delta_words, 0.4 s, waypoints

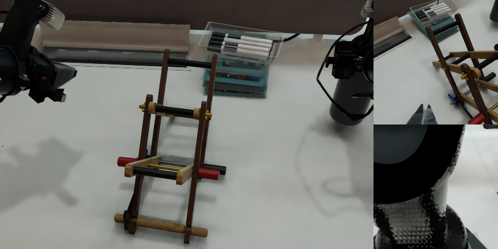R 316 456 652, 9 43 90, 99 0 -10, 68. L -171 389 517, 58 49 65, 75 -1 -66, 0. Camera 625, 0 69 72, 100 0 0

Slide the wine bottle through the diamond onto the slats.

R right 0 close 41 L right 1 up 7 away 1 tipaway 1
